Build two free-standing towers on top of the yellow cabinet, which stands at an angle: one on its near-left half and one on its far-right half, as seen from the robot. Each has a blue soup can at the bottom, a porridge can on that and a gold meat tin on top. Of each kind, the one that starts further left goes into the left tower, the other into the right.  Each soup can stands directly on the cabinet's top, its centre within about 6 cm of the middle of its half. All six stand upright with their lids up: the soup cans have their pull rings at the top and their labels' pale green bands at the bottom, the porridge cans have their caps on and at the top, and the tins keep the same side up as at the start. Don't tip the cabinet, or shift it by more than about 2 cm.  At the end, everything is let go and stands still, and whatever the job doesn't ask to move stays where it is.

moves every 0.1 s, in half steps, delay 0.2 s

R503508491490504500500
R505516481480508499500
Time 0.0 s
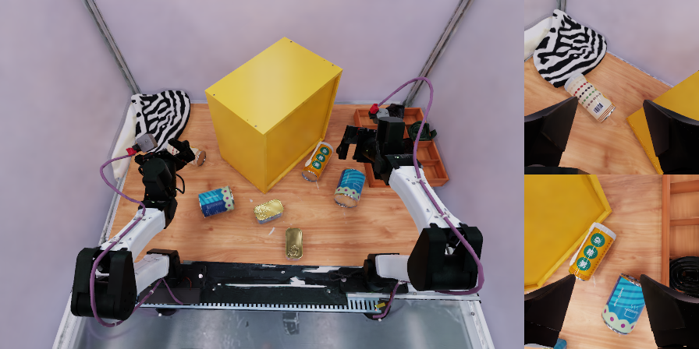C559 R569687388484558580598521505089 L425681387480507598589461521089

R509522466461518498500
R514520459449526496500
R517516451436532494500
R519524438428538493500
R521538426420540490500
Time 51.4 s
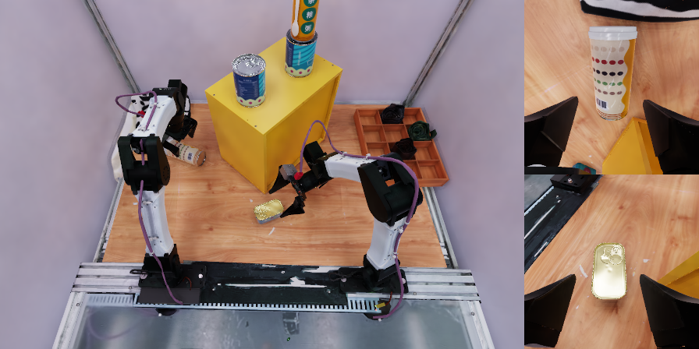C559 R506711350411525463462501592087 L422709409469594514540500592088

hold
hold
hold
hold
R496510503502500500490
R490516502504500501490
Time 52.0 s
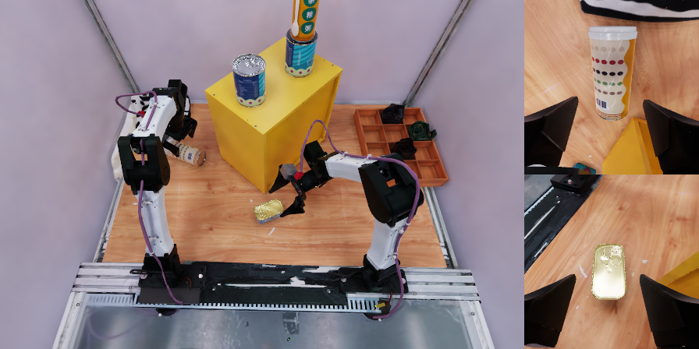C559 R506710350411525463462501592087 L422709409469594514540500592088

R481534497502500502493
R474550492
R470556492
R469560497
R472562500
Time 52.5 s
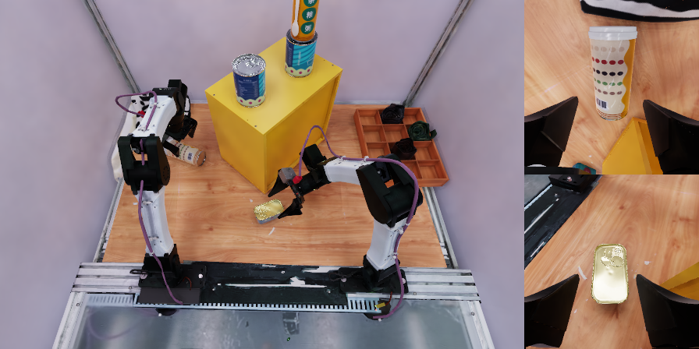C559 R503714348411524463461498592078 L422709409469594514540500592088

R474560500
R476554500 L499522506
R478550499 L500542512502500500500
R484540502 L500578512
R490530504 L501612508
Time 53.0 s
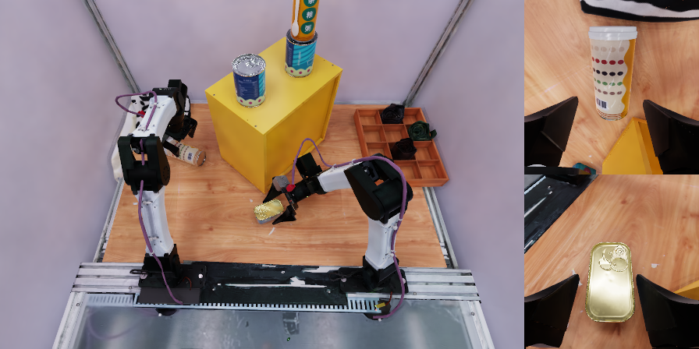C559 R500721347411524463461499592078 L422709409469594514540499592088

R495522505 L500622500496500499500
R496520503 L500612502
R498522500495500495493 L501582506
R500522498495500495493 L503558504
R500520498495500495486 L502540502498500498495
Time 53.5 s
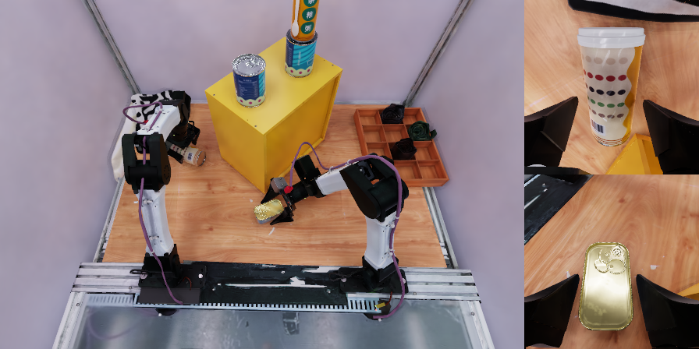C559 R498723347410524463462497592077 L422722409469594515540499592088

R498510500497500496491 L502534498496500499495
R498502502500500500465 L501536494494500499492
R496496503500500500471 L501536492494500499495
R498496502500500500478 L503532491494500499491
R498498502498500500483 L501524492494500499494
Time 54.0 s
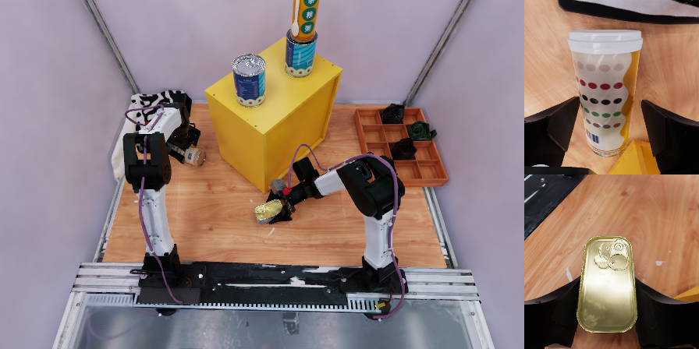C559 R498726347411525463462500592052 L422725411469594516540498592080

R496472503501498504483 L501510494498500498469
R494448503501496508483 L502502498500500500473
R498420500501498508490 L502498498500500500480
R502394498506500511490 L501498496500500500484
R528368484510506513490 L499466506504500501484
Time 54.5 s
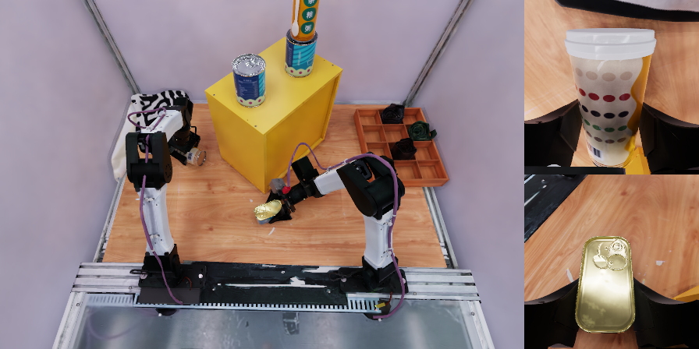C559 R498725346411526462462503592052 L422729410469594513540500592065

R552358470512512514490 L498436514510500502484
R582380443508518511490 L498398529521504503490
R598410430501524508490 L501360542531508503490
R580430445499526504490 L508320541552520506490
R557438461498524502490 L516284538568530510490
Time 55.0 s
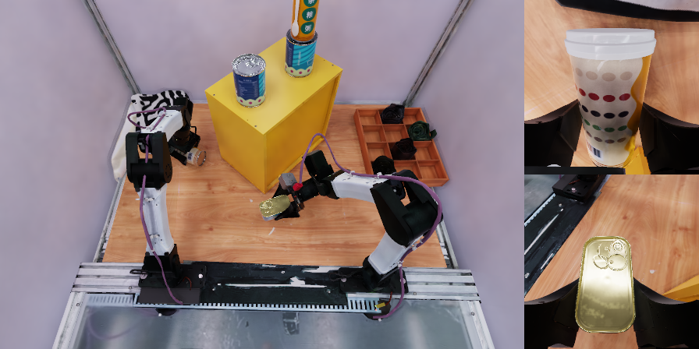C559 R507704340407524471469495595052 L422728409469594513540501592065

R517416491498522498490 L525270518583540513490
R494396513497520496490 L535278507590548518490
R468366529497520494490 L548304497592552522490
R446334543501520496490 L553324492593554524490
R433318541504522499490 L565328490598554521490
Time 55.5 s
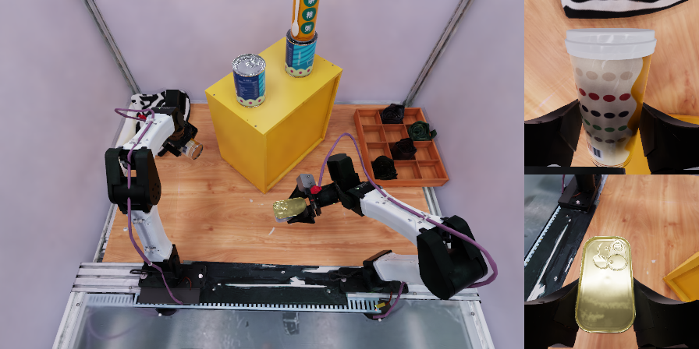C559 R512690337405527483482498598052 L426703404472584547559476577065

R433318539502526500490 L575314490604554520490
R433328539498532500490 L587298488612556515490
R430336543496536499490 L597284487617556512490
R428348548494538499490 L600284478619556510490
R430352547494540501490 L602286468619556508490
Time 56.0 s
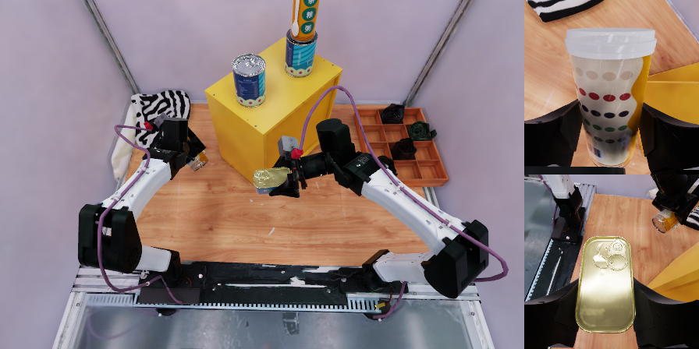C559 R497656344404528494493495600052 L439690390487557581583462540065

R436362546494538503490 L600296456614554506490
R442368545496538503490 L597300446612554507490
R448376541499536506490 L595306437612552505490
R449382538501536508490 L594310429610554503490
R457398533504532512490 L595318422608554503490
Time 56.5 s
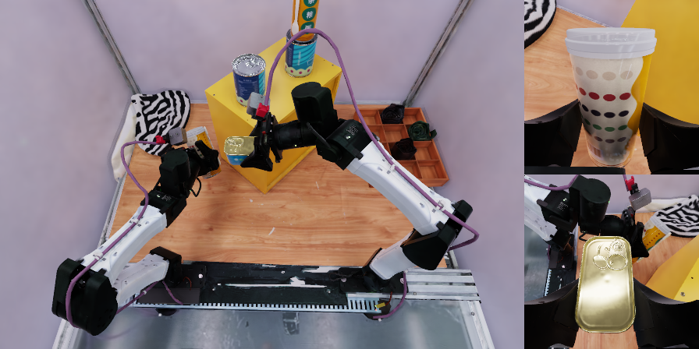C559 R483634350405531508509500600052 L455679379514523596592462495065

R462408530506530513490 L594322417606554502490
R478440526506526513490 L591334419599552501490
R487460522506520513490 L587348420591550502490
R499468516508516513490 L566354433582540495490
R499464516510510515490 L550358444573532491490
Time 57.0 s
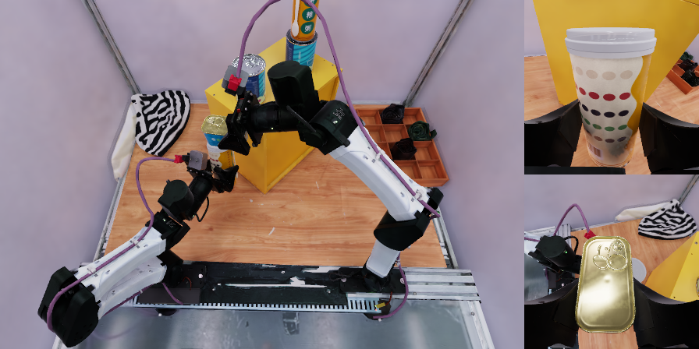C559 R474623353407532520522502598052 L473673365548495587586483452065

R500458512512508514490 L528366461560520483490
R500450510513506518490 L512372472549512478490
R499448508515504518490 L503376477543508475490
R499448508515504518490 L499382482538506474490
R499446506515502518490 L499384482536506474490
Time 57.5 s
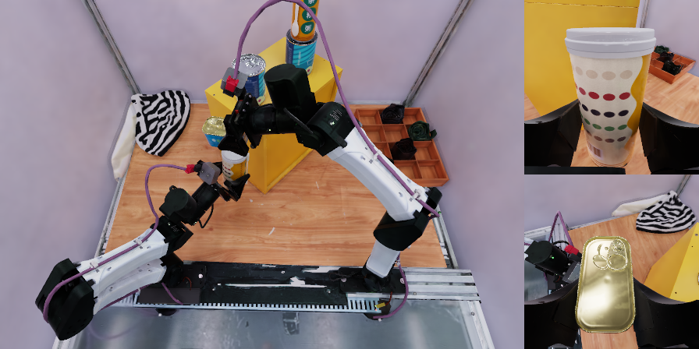C559 R474626354409534524526504596052 L481670360563485576577498436065

R499446504515502518490 L497384482536504474490
R500450502513500516490 L496388484534504474490
R502456500510500513490 L496394484532502475490
R502468498507500509490 L496404488529502477490
R500484500503500506490 L495420493523500480490
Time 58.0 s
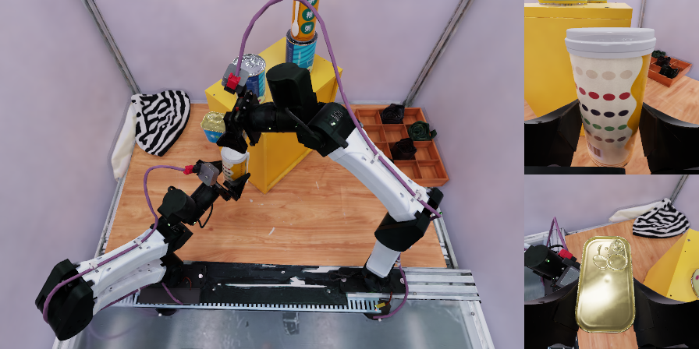C559 R474621355408528526528501596052 L482665358564478574576500435065

R498496502 L495438495518500485490
L495460497511500490490
R498504500 L496482499505500495490
R500506500
R500506500 L500508502
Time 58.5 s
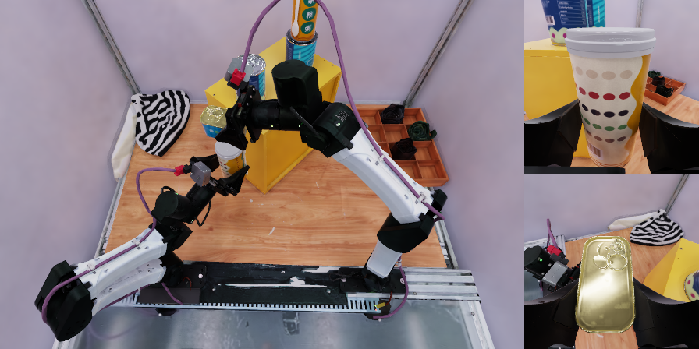C559 R474619355407524527528499596052 L481654357562464570575501434065

R500506500 L501512504
R500506500 L501512504
R500506500 L501512504
R500506500 L502512502
R500506500 L502512502
R500506500 L501512504
R500506500 L501512504
R500506500 L500512502
R499512504502500498490 L500510502
R497518507502500500490 L500510502
R501536508 L500510502
R505546507502500498490 L500508502
R509528505 L500506502
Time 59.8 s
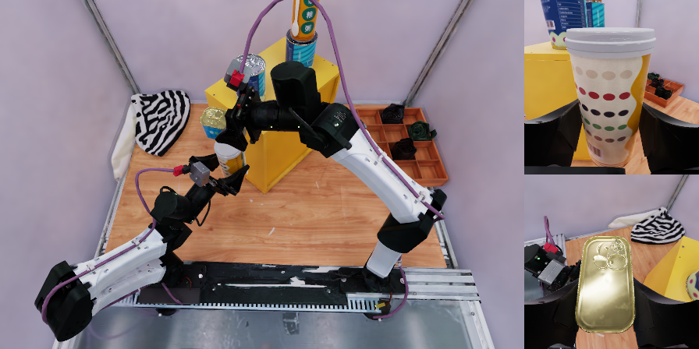C559 R473623356408527526528501596052 L481654357562465570575501434065

R507502503509500507490 L500504500
R504496501509500509490
R503500504509500509490 L498496498
R503506504507500505490 L498496498
R501514504505500503490 L498494498
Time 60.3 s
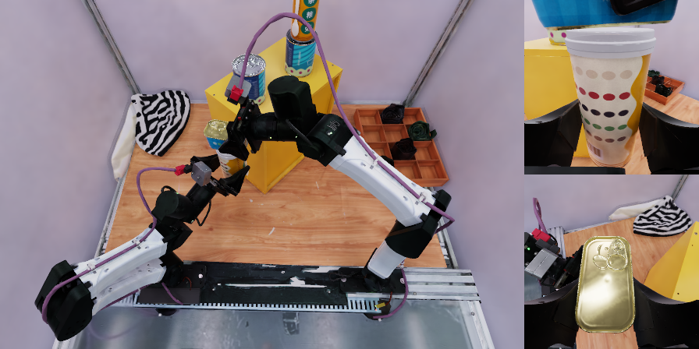C559 R474630355408529526528501596052 L482655357563467570575501434065

R501522504502500498490 L498494498
R503532504499500494490 L498494498
R505540505495500491490 L498494498
R505548505492500487490 L498494498
R505548503492500485537 L498494498
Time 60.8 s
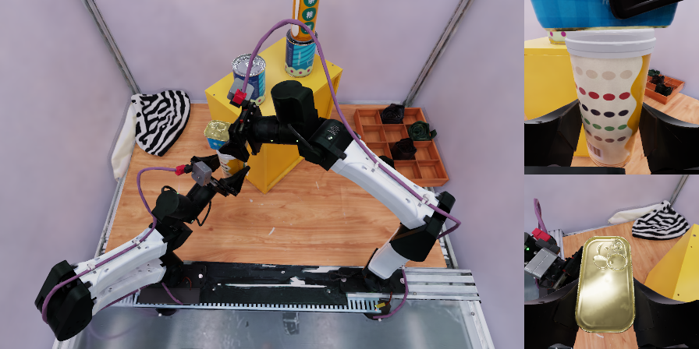C559 R474630355407526527528500596052 L482656357563467570575501434065

R505546503492500485537 L498492498
R505546503492500485532 L498492498
R505544503492500485500 L498492498
R505544503492500485500 L498492498
R504544501492500485500 L498492498
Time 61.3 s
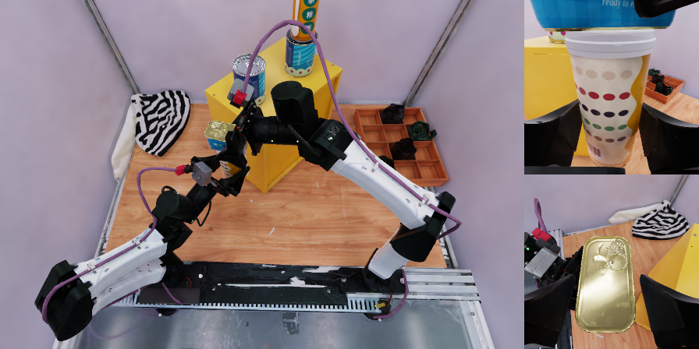C559 R474631355407526527528500596088 L482656357563467571575501434065

R516526500492500487500 L498490498
R528504498495500491500 L498490498
R543472491497498494500 L498490498
R557440487 L498490498
R581396477505498507500 L498492498
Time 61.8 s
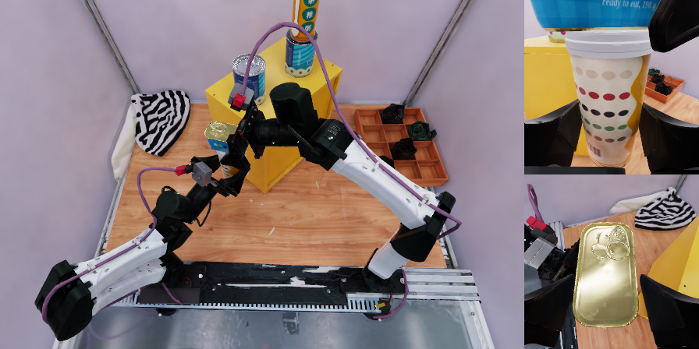C559 R477634354409533526528503596088 L482656357563467571575501434065

R600370468508498511500 L500494498
R614370462510498513500 L498482502
R615378458510498515500 L499472506500498500490
R598444456507496507500 L496440511500496500490
R581500459502494500500 L497410517
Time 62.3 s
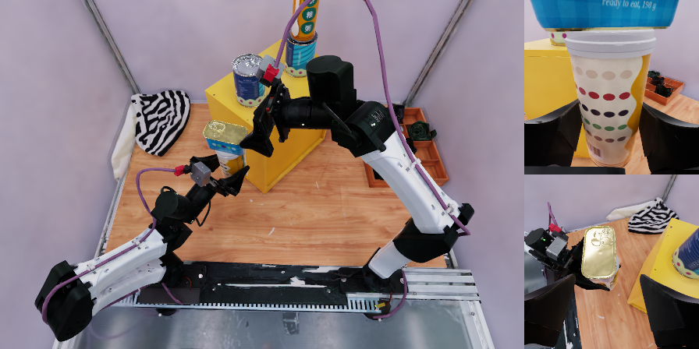C559 R491614353408526529530501595088 L481655357562466570575501434065

R557542465497492492500 L494366525500492500490
R541556475495492491500 L490338528500492498490
R521542489497494492500 L493328533498490500490
R507528495497496496500 L497336545493490505490
R500510498 L507360560487490510490
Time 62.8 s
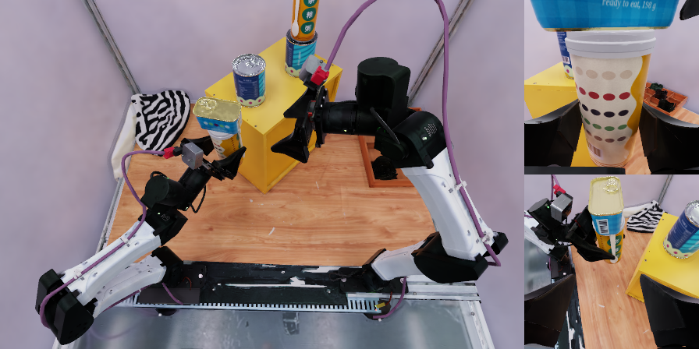C559 R507613347407525528529500596088 L479629360558459571578501437065

R500506498 L515382571482490513490
L524404579478492514490
L529412584478492514490
L532422590480492513490
L531428592483492511490
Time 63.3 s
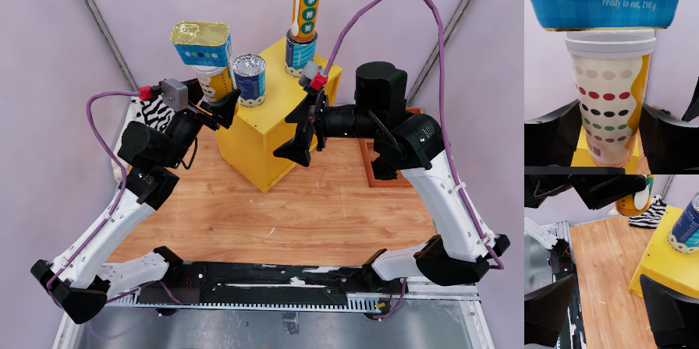C559 R507615347407526527528501596088 L480597370553456573581501442065

R500496502 L528448591485492508490
R499496504 L526464589487492508490
R501498504 L526492591489492506490
L527510595489492506490
L531540594489492506490
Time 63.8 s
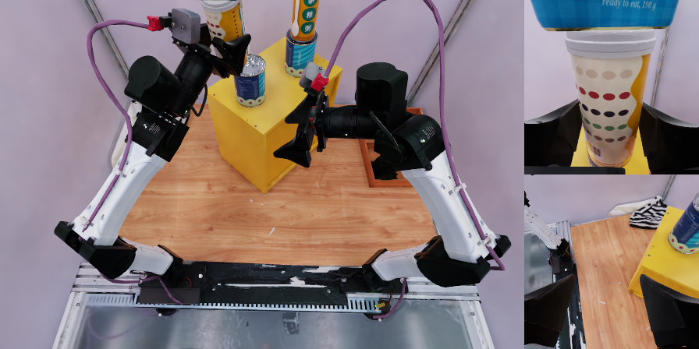C559 R507614346407525527528500596088 L486580389549458576584501446065

L533556594489494506490
L530548574492496503490
L523526555
L508494525
L496466501509498495490
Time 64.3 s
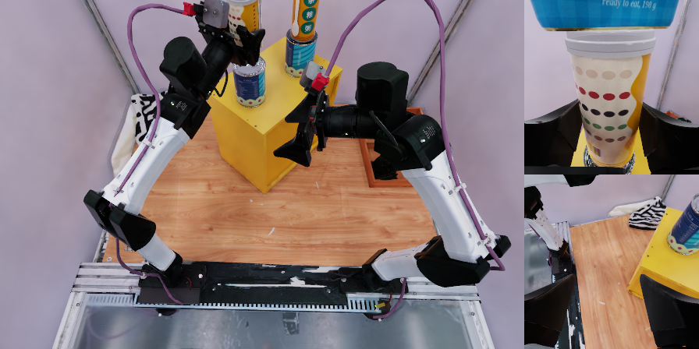C559 R507614347407525527528500596088 L493594407549469581586501448065

L488448486511498492490
L485444482513498492490
L485446484511498492490
L487448484511498492490
L488454486509498493490
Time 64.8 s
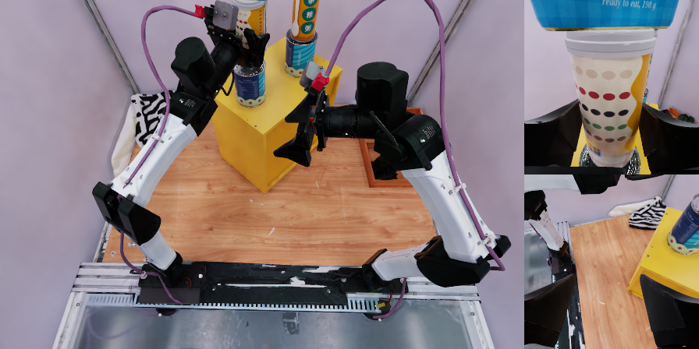C559 R507614347407525527528500596088 L494596409550470581586501448065

L490468489507498495490
L495490495
L498504498
L500508500
L500508500
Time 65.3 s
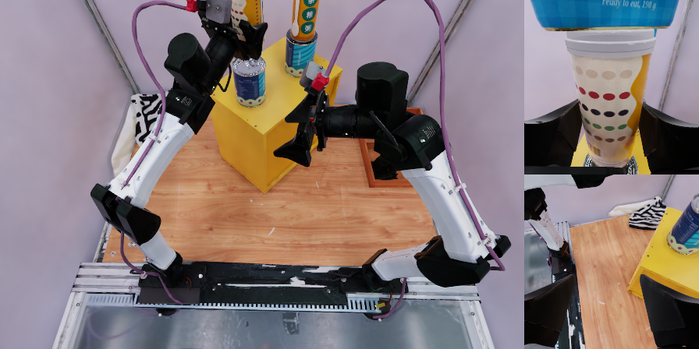C559 R507614347407525527528500596088 L493589407548463579586501448065

L500508500
L500508500
L500508500
L502508500
L502508500
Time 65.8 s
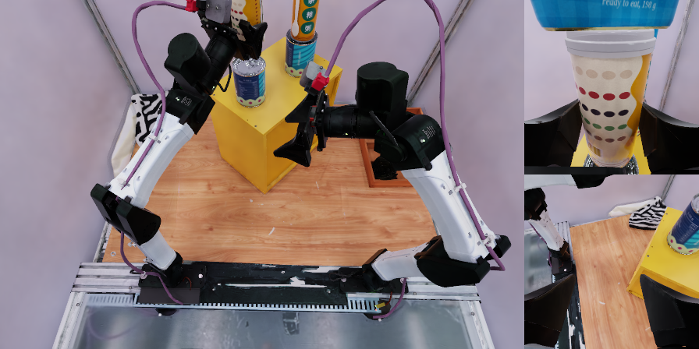C559 R507614347407525527528500596088 L493589407548463580586501449065

L502508500
L502508500
L501520496
L501532494
L499540492
L499532492500500500490
L497516492
L496502490509500495490
L496502490509500495490
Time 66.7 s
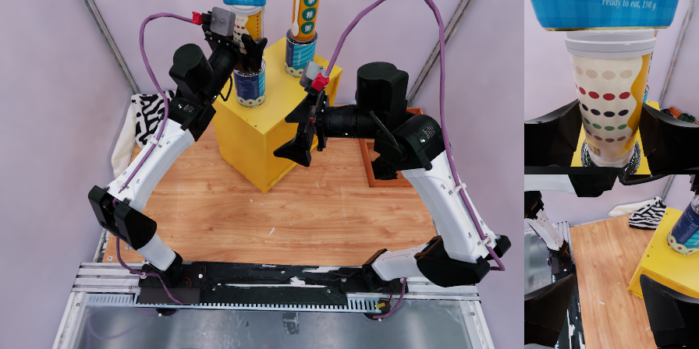C559 R507614347407525527528500596088 L493599407549470582586500449065

L499510494508500497490
L509546509494500503490
L516580522481500511490
L523618533469500519490
L527652542457500525490
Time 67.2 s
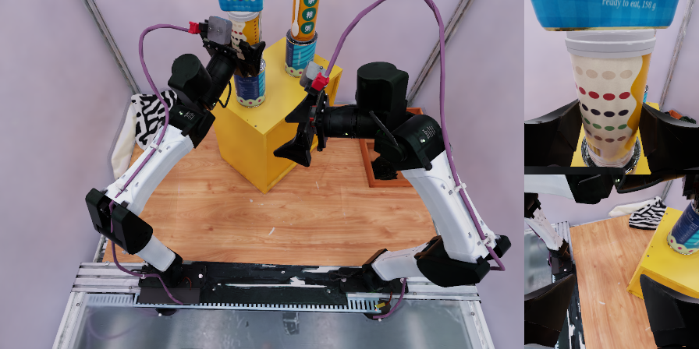C559 R507614347407525527528500596088 L492599406548465580586500449065

L527658544456500527525
L529662544452500528525
L529654544454500527522
L529646542455500525500
L516628526461500522500
